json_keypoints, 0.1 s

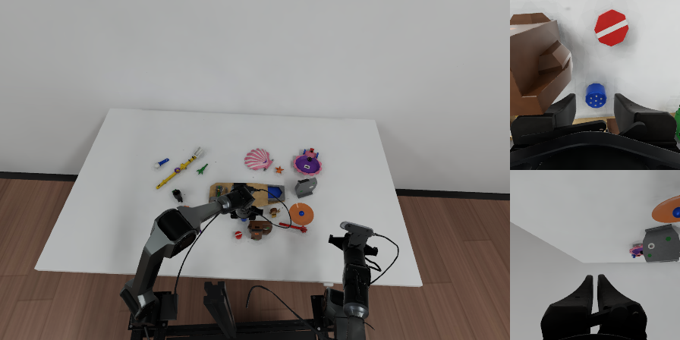R 207 -362 176, 77 -27 -57, 30 95 -4, 4. L 328 -1 41, 18 -1 -98, 7 100 0, 41. Camera -156 -22 1053, 57 -2 -82, 1 -100 3
{"right": {"points": [113.8, -329.9, 244.6, 203.2, -373.5, 176.4, 210.3, -350.5, 175.3]}, "left": {"points": [306.4, 0.5, 159.1, 330.1, 29.4, 41.0, 325.5, -31.8, 41.1]}}

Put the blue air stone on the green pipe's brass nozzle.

{"right": {"points": [113.8, -329.9, 244.6, 203.2, -373.4, 176.4, 210.3, -350.5, 175.3]}, "left": {"points": [307.6, -0.4, 151.6, 331.1, 29.2, 33.5, 326.7, -33.2, 33.6]}}
